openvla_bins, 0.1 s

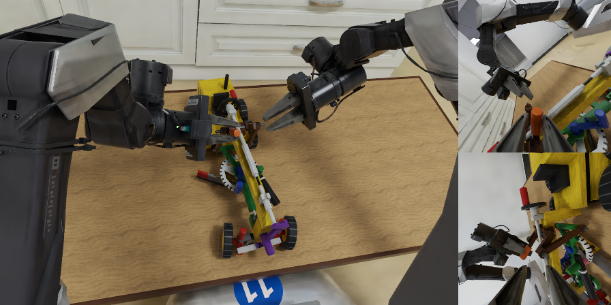R 79 -59 695, -86 51 -9, 29 62 73, 26. L 5 -39 671, 85 3 52, -8 99 7, 19. Camera 992, 12 -57 -81

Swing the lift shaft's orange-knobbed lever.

128 128 128 128 128 128 70 128 131 129 141 128 136 50
